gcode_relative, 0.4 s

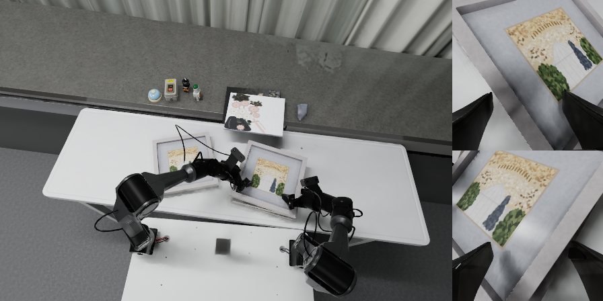R 196 -258 95, 48 43 -76, 37 -89 -27, 86. L 255 -55 95, 24 -59 -77, -76 -61 23, 86. Camera -110 6 1001, 46 1 -89, 7 -100 2

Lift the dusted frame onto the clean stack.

T1 G91 G1 X-2.4 Y41.6 Z3.0 A-1.6 B-0.1 C1.5 S85.4
T2 G91 G1 X-15.1 Y52.5 Z-6.7 A0.9 B1.0 C2.2 S85.2
